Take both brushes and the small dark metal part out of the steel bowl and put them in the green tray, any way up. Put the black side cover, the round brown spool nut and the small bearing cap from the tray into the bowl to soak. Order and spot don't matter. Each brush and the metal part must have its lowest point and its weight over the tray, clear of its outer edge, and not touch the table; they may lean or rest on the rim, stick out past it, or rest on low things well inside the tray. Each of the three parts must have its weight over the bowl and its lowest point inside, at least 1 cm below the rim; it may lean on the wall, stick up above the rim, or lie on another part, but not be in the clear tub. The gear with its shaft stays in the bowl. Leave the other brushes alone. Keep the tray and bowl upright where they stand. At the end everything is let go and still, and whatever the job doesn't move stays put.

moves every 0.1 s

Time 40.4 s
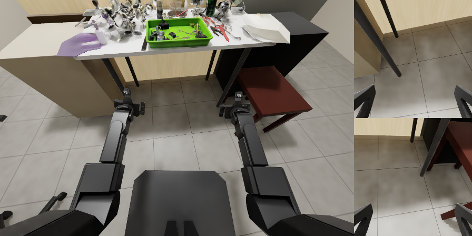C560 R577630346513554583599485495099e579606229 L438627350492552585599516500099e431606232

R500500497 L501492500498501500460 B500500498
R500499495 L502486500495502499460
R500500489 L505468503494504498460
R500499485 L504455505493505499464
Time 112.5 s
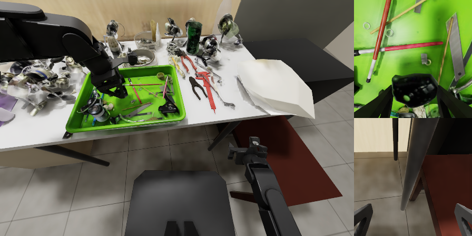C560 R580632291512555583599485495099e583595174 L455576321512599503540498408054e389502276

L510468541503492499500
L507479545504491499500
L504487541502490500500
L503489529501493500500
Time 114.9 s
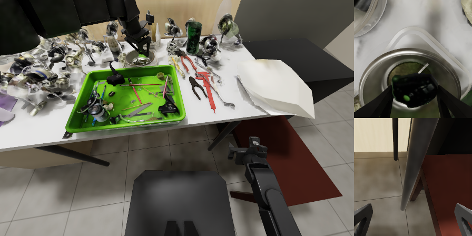C560 R580632291512555583599485495099e583595174 L465578381510599512578500437054e430507307

L499509500
L499506501
L498506501
L498507500
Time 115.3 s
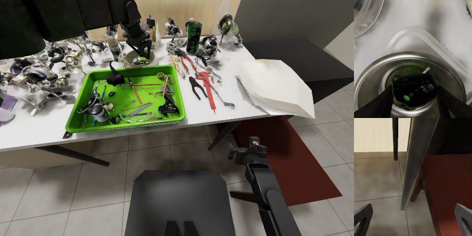C560 R580632291512555583599485495099e583595174 L465581381510599512578500437054e431509307

L498508499
L498505500
L499501500
hold
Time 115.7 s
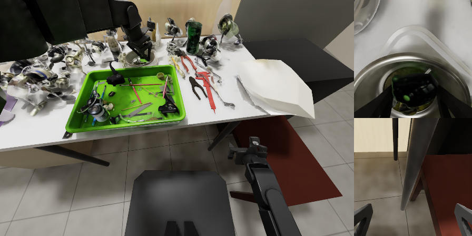C560 R580632291512555583599485495099e583595174 L465583381509599511578500437054e431510308

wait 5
L500498501
hold
L500499500500500500514
L499499500500500500512
L499500500500500500508
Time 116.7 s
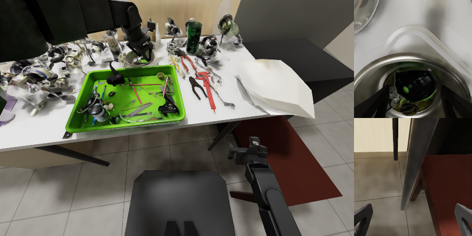C560 R580632291512555583599485495099e583595174 L465583381509599511578500437064e431510308

hold
hold
hold
L499491500
L499483500
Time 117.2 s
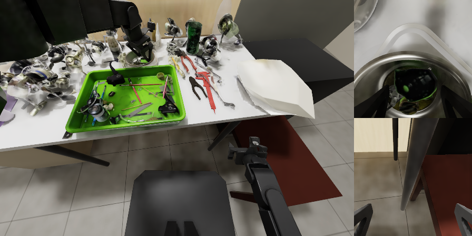C560 R580632291512555583599485495099e583595174 L465583381508599510578500437064e431509307

L501464496502499498500
L503450492504498497500
L503450482506497494500
L503458476508495492500
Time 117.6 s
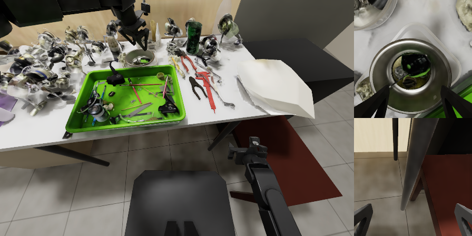C560 R580632291512555583599485495099e583595174 L463567378509598518582503443064e424501303

L506474474505498494500
L509483478503501495500
L509489489501501496500
L508491494500502497500
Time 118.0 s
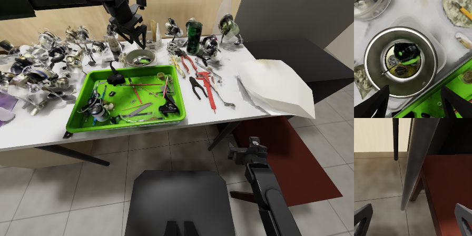C560 R580632291512555583599485495099e583595174 L464564372513597521583501444064e416497298

L503492499
L502492500
L502492500
L502492500
L501494499
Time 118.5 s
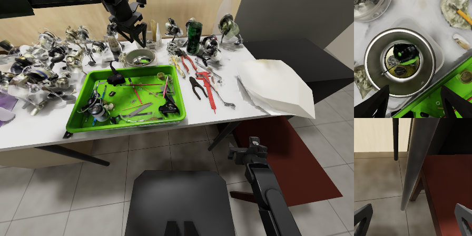C560 R580632291512555583599485495099e583595174 L465562372514597522583500444064e415497298

L500497499
hold
hold
hold
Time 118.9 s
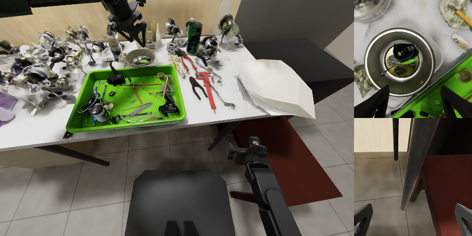C560 R580632291512555583599485495099e583595174 L465562371515597522583500444064e415497298

hold
hold
hold
hold
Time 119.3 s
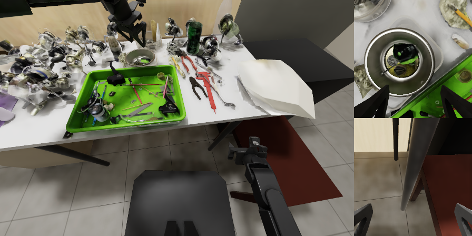C560 R580632291512555583599485495099e583595174 L465562371515597522583500444064e415497298

hold
hold
hold
hold
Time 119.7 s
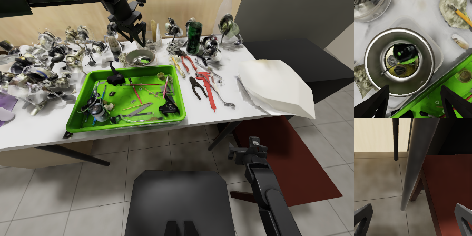C560 R580632291512555583599485495099e583595174 L465562371515597522583500444064e415497298

done
